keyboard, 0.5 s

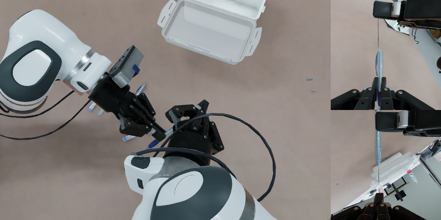R 81 592 290, 27 41 87, -74 -49 46, 1. L -5 675 263, 73 50 -47, -20 -50 -84, 8. Camera 799, 1 90 43, 100 -1 0

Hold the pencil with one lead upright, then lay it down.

R> x1 L> x3
